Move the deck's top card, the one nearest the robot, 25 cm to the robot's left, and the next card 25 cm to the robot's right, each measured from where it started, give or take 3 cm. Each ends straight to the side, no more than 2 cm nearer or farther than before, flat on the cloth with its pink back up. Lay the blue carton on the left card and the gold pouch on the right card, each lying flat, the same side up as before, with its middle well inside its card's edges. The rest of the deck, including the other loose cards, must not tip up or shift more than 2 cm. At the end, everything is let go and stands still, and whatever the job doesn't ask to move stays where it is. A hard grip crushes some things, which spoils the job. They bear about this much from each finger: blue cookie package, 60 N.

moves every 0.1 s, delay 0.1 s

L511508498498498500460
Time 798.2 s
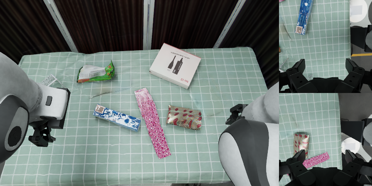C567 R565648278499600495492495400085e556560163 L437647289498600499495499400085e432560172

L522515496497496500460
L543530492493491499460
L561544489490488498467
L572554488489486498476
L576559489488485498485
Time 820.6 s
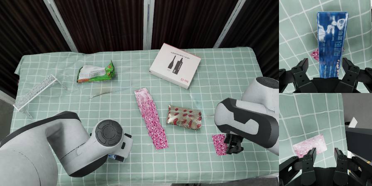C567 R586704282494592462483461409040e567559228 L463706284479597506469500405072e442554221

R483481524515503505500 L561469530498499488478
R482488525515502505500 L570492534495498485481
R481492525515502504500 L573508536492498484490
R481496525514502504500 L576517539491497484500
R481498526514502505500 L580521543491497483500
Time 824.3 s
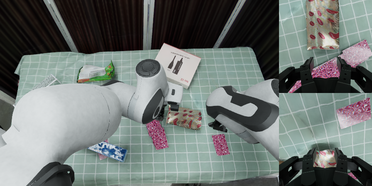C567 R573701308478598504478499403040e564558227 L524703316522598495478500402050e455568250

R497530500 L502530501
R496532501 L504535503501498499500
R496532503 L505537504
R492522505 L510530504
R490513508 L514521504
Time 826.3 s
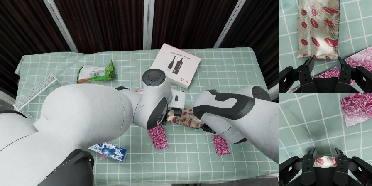C567 R568713309479598505478500403040e564563237 L528713315521598495481499402050e459573255

R493471499 L509477499
R492467496499497501500 L509472497
R491466494498497502500 L508468495
R491473492498497502500 L507473493
R491481490497497501500 L507479492
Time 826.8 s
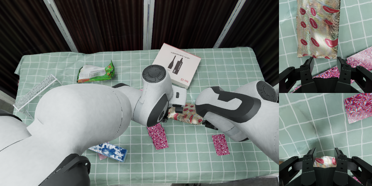C567 R568707312479598507477502403040e564560233 L528708317521598497482501402050e459572253

R491488488497497501500 L507486491
R491492487497497501500 L507491490
R491494487497497501500 L508492490
R491493488497498501500 L508492490
R491493488497498501500 L508492491
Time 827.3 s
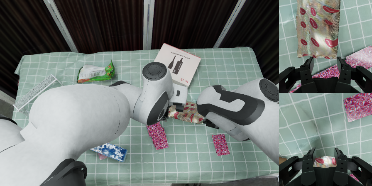C567 R568704312479598507477502403040e564559231 L528706317521598497481501402050e458570252

R491493488497498501500 L508492491
R502493479497497501500 L519492482
R514493470497497501500 L530492472
R524493461497497501500 L540492464
R529492457498497501500 L546492459
R531491456498497501500 L547493459
R529490457498496502500 L547493461501503499500
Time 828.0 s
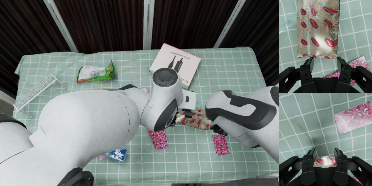C567 R576705304480598506476501403040e565558228 L536706310521598495482499402050e461570250

R528489459499496502500 L546493463501502498500
R527489460499496502500 L545493465
R527489460499496502500 L546494466
R526490459499496502500 L546495466
R526491458499496502500 L547496467
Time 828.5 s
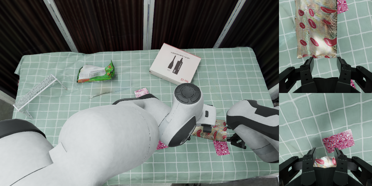C567 R591705293481598506475501403040e568557222 L550705297521598495480499402050e467570246

R526492458498496503500 L547497468501502498500
R523500460498496503500 L544507472
R520508463499496503500 L542516475
R509521472499496503500 L532529484
R501534480499496503500 L523539492
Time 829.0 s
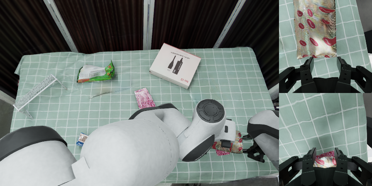C567 R604706281481598506475501403040e571556220 L563706285521598495479499402050e472572244

R495530488499496503500 L516532498
R492523492498496502500 L513520502
R493512496498496502500 L512507504
R493504500499497502500 L510503502
R497501499500497502500 L504502503
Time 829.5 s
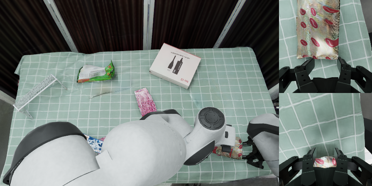C567 R605713277480598505476500403040e574559226 L566714284521598495479499402050e477577246

R501501497500497502500 L499503503
R506501496500498502500 L495502504
R511501494 L490502504
R515501493500498502540 L485502505
R518501491500498502540 L480503505
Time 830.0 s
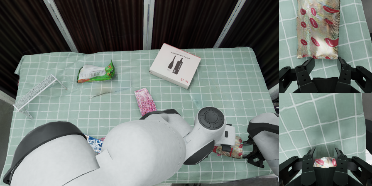C567 R606714278480598505477500403042e574559226 L566714284522597496480500402050e477577247

R523491489499499502540 L474493505
R526481488499499502533 L470483505
R523469489499498502525 L473468504500501500535
R518459490499499502516 L476456502500501500535
R511451490500500502507 L479449498500501500533
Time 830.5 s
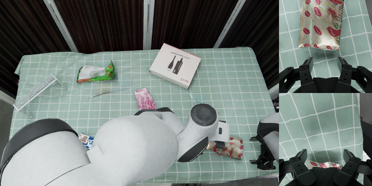C567 R613711277480598504479500402082e575558224 L561712287523597496480501402057e474575247

R506447490 L480447494499502501524
R503459488 L480460493499502501515
R501473487 L480475493498502502507
R500486485 L481488493
R500494483497501501500 L482496493498501502500
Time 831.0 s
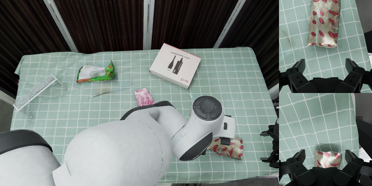C567 R615697279479598507479502402085e572555213 L560698288523597498480502402085e468568241

R500498482497500501500 L484498494
R500498482497500501500 L485498495
R501497486 L487496496
R500495491 L490495498
R500495496 L495495498
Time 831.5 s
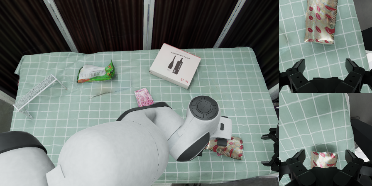C567 R615697275478598504479499402085e571554211 L557699287522597496479501402085e467567241

R499497499 L498497499
L501499499
L502501500
L502502500
R500502501 L502502501
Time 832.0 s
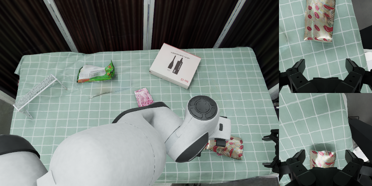C567 R615696275478597505478500402085e570554209 L556697286522598496479501402085e465566239

R501502502 L502502501
R501501502 L502502501
R501501502 L502502501
R501501502 L502502501
R501501502 L502502501
R501501502 L502502501
R501501502 L502502501
R501501502 L502502501
R501501502 L502501501
R501501502 L502501502
R501501501 L502500502
L502500502
hold
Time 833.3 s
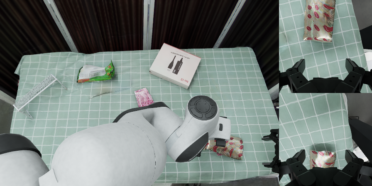C567 R615696275478598504479499402085e571554210 L556698286522598495479500402085e465566240

hold
hold
hold
hold
hold
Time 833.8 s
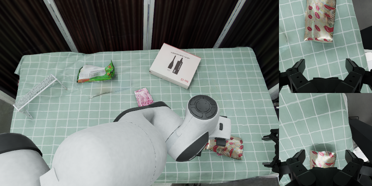C567 R615696275478598504479499402085e571554210 L556698287522597496479500402085e466566240

hold
hold
hold
hold
hold
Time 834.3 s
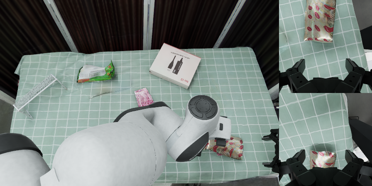C567 R615696275478598504479499402085e571554210 L556698287522597496479500402085e466566240

hold
hold
hold
hold
hold
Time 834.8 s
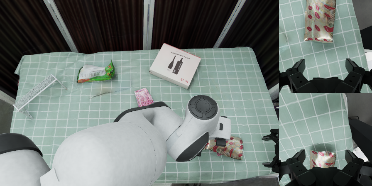C567 R615696275478598504479499402085e571554210 L556698287522597496479500402085e466566240

done
